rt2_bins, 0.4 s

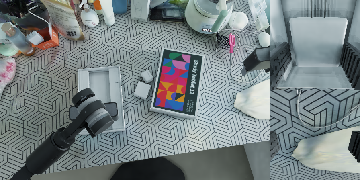R 482 -433 104, 0 -1 -100, -2 -100 1, 80. L 416 146 36, 0 1 -100, -8 -100 -1, 55. Camera 248 46 840, 31 -5 -95, -17 -99 0

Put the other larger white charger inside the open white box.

0 128 128 128 128 128 128 0 128 128 149 130 130 127 64
